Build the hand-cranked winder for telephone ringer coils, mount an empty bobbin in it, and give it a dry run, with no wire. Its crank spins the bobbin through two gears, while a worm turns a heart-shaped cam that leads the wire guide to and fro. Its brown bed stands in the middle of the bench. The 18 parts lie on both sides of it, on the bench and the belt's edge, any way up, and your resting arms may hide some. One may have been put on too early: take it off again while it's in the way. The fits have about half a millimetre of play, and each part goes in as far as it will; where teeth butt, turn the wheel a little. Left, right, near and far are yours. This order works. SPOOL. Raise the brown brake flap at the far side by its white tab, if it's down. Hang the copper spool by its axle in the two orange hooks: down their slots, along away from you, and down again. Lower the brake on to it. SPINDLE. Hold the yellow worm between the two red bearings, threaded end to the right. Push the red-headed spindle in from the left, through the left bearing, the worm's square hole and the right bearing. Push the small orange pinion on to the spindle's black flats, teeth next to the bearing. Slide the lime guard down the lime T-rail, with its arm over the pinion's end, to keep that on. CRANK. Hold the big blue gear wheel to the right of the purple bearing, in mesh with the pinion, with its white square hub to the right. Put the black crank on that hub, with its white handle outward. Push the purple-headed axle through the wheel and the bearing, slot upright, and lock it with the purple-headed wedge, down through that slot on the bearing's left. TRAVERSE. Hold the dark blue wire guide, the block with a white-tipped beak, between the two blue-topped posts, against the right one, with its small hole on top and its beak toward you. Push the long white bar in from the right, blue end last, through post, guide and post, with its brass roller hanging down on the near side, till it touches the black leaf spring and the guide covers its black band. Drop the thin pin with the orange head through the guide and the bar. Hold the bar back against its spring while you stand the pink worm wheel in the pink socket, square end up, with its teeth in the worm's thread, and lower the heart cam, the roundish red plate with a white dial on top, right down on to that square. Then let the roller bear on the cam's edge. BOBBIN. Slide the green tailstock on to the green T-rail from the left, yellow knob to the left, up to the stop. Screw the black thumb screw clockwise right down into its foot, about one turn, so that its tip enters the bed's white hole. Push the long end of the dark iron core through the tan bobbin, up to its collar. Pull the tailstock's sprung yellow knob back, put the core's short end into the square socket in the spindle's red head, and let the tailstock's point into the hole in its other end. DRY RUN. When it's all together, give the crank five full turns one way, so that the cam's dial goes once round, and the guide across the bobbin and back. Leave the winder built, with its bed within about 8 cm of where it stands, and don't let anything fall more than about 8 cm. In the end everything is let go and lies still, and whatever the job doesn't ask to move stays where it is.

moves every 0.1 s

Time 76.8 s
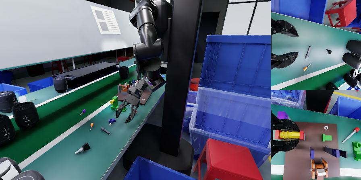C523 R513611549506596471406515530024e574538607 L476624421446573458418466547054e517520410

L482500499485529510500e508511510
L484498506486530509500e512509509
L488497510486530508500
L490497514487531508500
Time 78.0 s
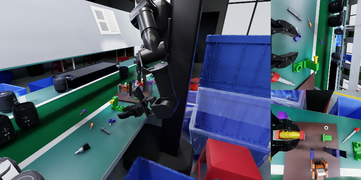C523 R513611549506596471406515530024e574538607 L477622440423546545547492588054e522524415

L540508513493534499500e508502503
L541508506492532499500
L538507506492530499500
L535507510494529499500
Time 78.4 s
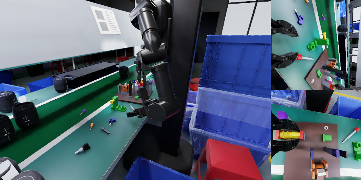C523 R513611549506596471406515530024e574538607 L494625445452553570582498558054e522525416

L528505508495524499500
L522504506496519500500
L515502505498513500500
L509502503498508499500e496494494
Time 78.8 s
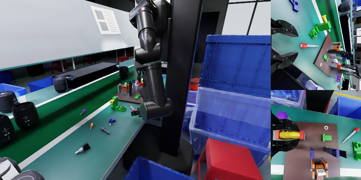C523 R513611549506596471406515530024e574538607 L502626448471557577593499536054e517525414

L503501501499504499500e499494494
Le502499500
L503500501
L503500501
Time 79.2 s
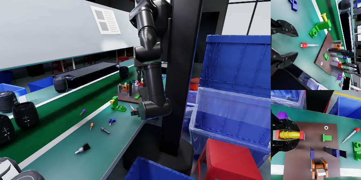C523 R513611549506596471406515530024e574538607 L502626448472557577594500534054e516523413

L503500501
L503500500
L502500500
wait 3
L499501506
L497503511501500501500
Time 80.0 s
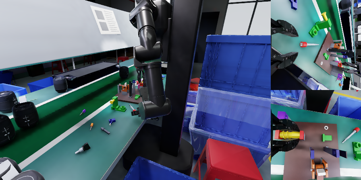C523 R513611549506596471406515530024e574538607 L503627449473557577594499534055e516523413

L492505520e498503502
L488509528502499501500
L487509526e496506505
L491512522
